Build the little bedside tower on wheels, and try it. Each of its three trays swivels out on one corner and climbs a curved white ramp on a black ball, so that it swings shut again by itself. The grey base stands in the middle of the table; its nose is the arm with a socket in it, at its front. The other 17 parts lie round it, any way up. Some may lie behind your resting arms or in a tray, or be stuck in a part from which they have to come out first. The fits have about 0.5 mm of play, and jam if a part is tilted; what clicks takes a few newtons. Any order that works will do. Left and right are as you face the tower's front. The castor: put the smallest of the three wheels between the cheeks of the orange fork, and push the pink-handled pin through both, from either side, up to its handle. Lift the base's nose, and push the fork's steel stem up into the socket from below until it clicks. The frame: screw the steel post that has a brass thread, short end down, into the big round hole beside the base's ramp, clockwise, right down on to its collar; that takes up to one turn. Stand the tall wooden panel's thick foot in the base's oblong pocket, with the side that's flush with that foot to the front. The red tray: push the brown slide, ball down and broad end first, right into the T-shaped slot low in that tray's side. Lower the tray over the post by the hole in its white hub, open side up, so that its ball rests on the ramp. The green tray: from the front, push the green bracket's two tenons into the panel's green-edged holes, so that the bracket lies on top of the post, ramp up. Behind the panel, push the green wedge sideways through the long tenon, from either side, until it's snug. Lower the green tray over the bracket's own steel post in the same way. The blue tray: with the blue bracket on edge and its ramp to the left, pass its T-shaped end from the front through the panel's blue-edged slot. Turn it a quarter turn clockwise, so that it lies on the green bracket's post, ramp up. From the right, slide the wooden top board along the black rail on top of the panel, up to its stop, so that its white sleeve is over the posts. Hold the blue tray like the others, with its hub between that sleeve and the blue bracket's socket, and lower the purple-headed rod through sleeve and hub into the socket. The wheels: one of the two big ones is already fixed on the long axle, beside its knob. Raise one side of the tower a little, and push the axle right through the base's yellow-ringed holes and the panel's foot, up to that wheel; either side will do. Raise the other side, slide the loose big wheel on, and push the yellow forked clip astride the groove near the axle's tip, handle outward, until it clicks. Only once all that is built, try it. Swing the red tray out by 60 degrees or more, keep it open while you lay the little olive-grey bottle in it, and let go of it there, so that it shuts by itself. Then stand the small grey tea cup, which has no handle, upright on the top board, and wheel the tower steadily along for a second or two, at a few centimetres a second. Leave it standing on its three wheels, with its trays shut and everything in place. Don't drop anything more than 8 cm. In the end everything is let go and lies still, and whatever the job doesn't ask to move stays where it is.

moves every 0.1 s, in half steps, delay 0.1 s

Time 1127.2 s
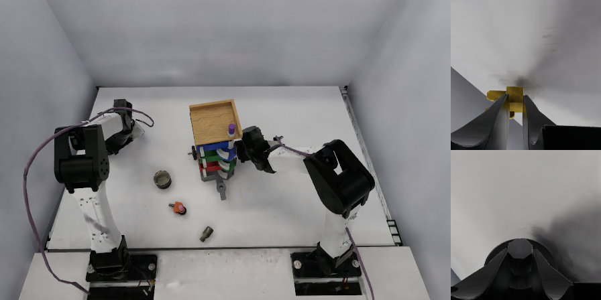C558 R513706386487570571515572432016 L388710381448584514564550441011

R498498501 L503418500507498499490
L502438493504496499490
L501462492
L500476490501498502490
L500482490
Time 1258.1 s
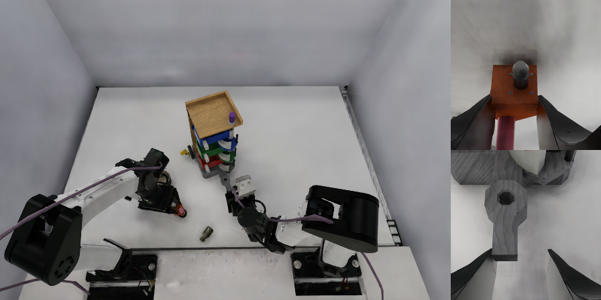C558 R507702339464523590593498537036 L462706323518598499524497597031

R474486505504496505500 L500456497
R477490506504496505500 L497470490495498504490
R478488505502496503500 L497468492
R478486505502496503500 L497470492
R478484505501496504500 L498468494
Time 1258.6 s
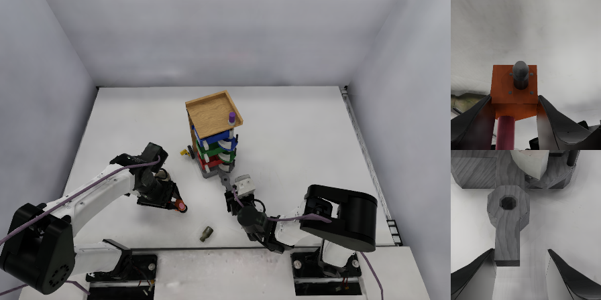C558 R507702340464523591593498537036 L463699324519598501523495597031

R478484505501496504500 L498472494
R478484505501496504500 L498480494
R481484505 L498486497
R481486505 L496496495496500501490
R482486504 L495500494494500502490
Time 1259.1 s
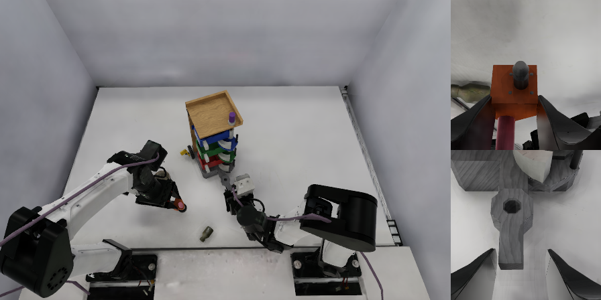C558 R506701340463522590593499538036 L462697324518598500523496597031

R488490501 L492506493494500502490
R488490501 L491512489492500503490
R488490501 L493512491492500503490
R488490501 L491512489492500503490
R488490501 L490512487491500505490
R488490501 L490512487491500505490
R493492501 L490512487491500505490
R497496500 L490512487491500505490
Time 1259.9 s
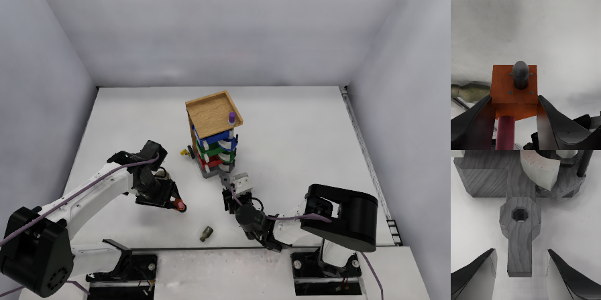C558 R504700341462522590592500539036 L462697324518598500523496597031

L490512487491500505490
L491510489492500503490
L493506491
L495504494
L496502495
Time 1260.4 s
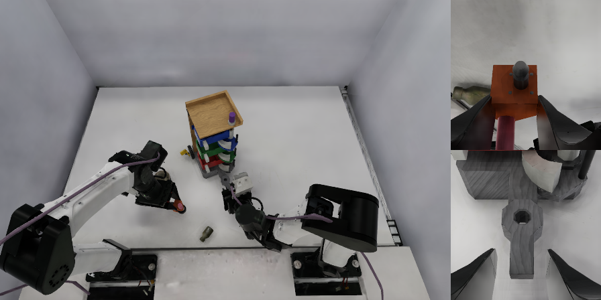C558 R504700341462521590592500539036 L462698323517598498523498597031

L496502495
L496502495
L498502497
L498502497
L498502497
L498502497
L498502497
L498502497
L498502497
L498502497
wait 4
R500500500500500500487 L509504508511510494490
